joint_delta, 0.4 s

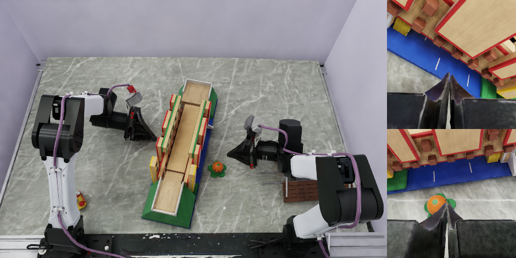R joints 3 86 24 22 -64 -28, 268 -143 83, 29 92 -27, 93 -33 -14, 0. L joints -8 128 77 -44 81 55, 343 102 61, -11 -98 -15, -81 0 59, 0. Camera -189 9 974, 52 -4 -85, -2 -100 3

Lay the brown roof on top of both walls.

R461304497199690560530 L500500500493500504500
